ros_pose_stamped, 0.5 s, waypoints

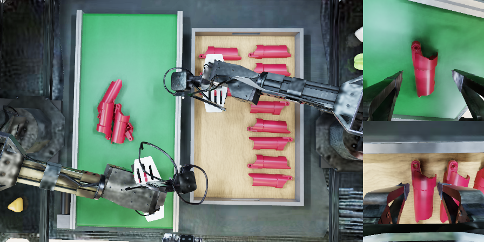R 130 -70 31, 0 -1 -100, 100 0 0, 46. L -135 114 85, -3 15 -99, -97 -24 0, 63. Camera 10 -1 885, 3 3 -100, 2 -100 -3
right_pose: {position: {x: 0.1299, y: -0.0702, z: 0.0315}, orientation: {x: 0.708, y: 0.706, z: -0.007, w: 0.003}}
right_gripper: {position: 0.0456}
left_pose: {position: {x: -0.1346, y: 0.1136, z: 0.0851}, orientation: {x: -0.784, y: 0.616, z: 0.058, w: 0.047}}
left_gripper: {position: 0.0634}

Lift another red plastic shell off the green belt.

right_pose: {position: {x: 0.1318, y: -0.0664, z: 0.0459}, orientation: {x: 0.708, y: 0.706, z: 0.000, w: -0.004}}
right_gripper: {position: 0.0452}
left_pose: {position: {x: -0.1342, y: 0.1190, z: 0.0482}, orientation: {x: -0.783, y: 0.616, z: 0.070, w: 0.057}}
left_gripper: {position: 0.0642}
